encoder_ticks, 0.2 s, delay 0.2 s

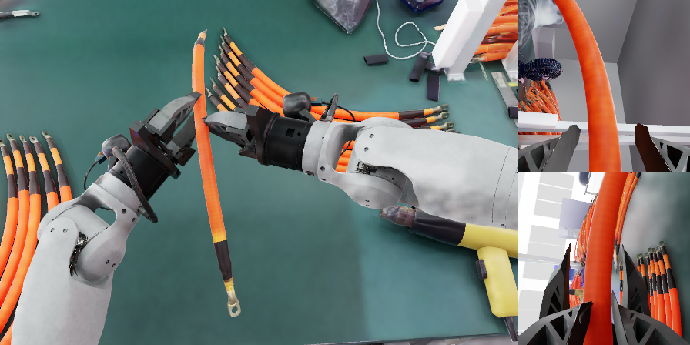R joints -4 -49 -21 -96 160 5 14, 510 84 263, 43 89 -18, 8 -23 -97, 17. L joints 85 -68 -82 -97 -124 29 4, 544 99 263, 76 -63 15, -5 17 98, 42. Camera 106 30 804, 50 -3 -86, -6 -100 0
2002,1490,1809,958,3866,2100,2206,17,3019,1273,1112,940,633,2377,2097,42

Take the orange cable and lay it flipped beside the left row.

1986,1494,1831,958,3855,2105,2194,0,3007,1266,1119,951,638,2375,2094,0
